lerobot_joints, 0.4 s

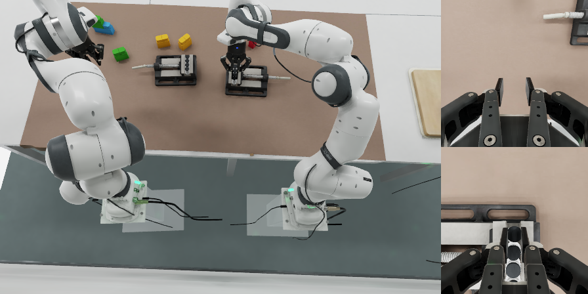R joints -10 42 50 -86 -12 92 -138, 483 -72 83, -48 1 -88, 1 100 0, 18. L joints 54 -35 -40 -132 -23 103 24, 417 475 244, 0 0 -100, 8 -100 0, 35. Camera -206 -27 1177, 31 0 -95, 4 -100 1
{"right_j1.pos": -9.6, "right_j2.pos": 41.7, "right_j3.pos": 49.7, "right_j4.pos": -85.6, "right_j5.pos": -12.2, "right_j6.pos": 92.4, "right_j7.pos": -137.5, "right_grip.pos": 20, "left_j1.pos": 54.5, "left_j2.pos": -35.3, "left_j3.pos": -40.4, "left_j4.pos": -131.6, "left_j5.pos": -23.1, "left_j6.pos": 103.3, "left_j7.pos": 24.1, "left_grip.pos": 39}

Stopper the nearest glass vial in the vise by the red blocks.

{"right_j1.pos": -9.7, "right_j2.pos": 41.8, "right_j3.pos": 49.6, "right_j4.pos": -86.3, "right_j5.pos": -12.5, "right_j6.pos": 93.1, "right_j7.pos": -137.5, "right_grip.pos": 0, "left_j1.pos": 54.5, "left_j2.pos": -35.3, "left_j3.pos": -40.4, "left_j4.pos": -131.6, "left_j5.pos": -23.1, "left_j6.pos": 103.3, "left_j7.pos": 24.1, "left_grip.pos": 39}
